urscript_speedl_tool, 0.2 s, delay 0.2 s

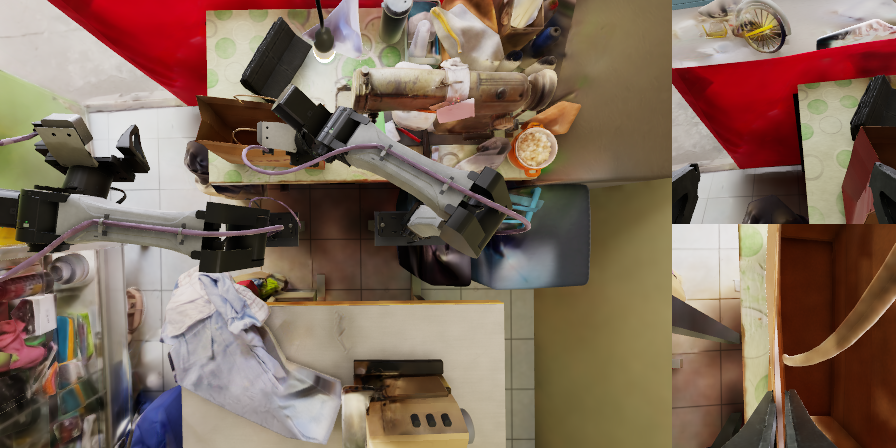R -108 655 177, -51 86 9, 3 -8 100, 3. L -419 500 165, -5 39 92, 99 12 0, 88. Camera 881, 0 100 -1, 100 0 0

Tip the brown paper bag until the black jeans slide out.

speedl(in_tool([-0.001, 0.001, -0.002, 0.00, 0.00, 0.00]), a=5) # right
rq_move(255) # right
speedl(in_tool([0.000, 0.000, 0.000, 0.00, 0.00, 0.00]), a=5) # left
rq_move(1) # left
